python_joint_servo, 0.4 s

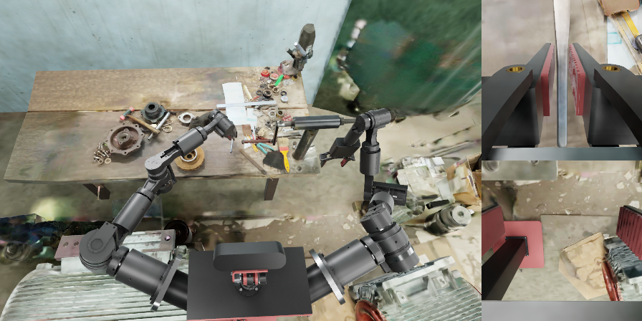R joints -69 61 127 -112 44 142 16, 450 -431 153, 3 1 -100, -2 -100 -1, 86. L joints 4 93 -24 -25 -71 64 -43, 678 30 59, 29 -19 -94, -14 -98 16, 12. Camera -136 30 1343, 47 -3 -88, -4 -100 1
right.servo_j([-1.205, 1.069, 2.208, -1.948, 0.772, 2.477, 0.284])
right.gripper.move(0.086)
left.servo_j([0.074, 1.615, -0.425, -0.429, -1.243, 1.122, -0.759])
left.gripper.move(0.012)

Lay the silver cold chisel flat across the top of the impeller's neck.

left.servo_j([0.026, 1.624, -0.438, -0.379, -1.269, 1.155, -0.721])
left.gripper.move(0.000)
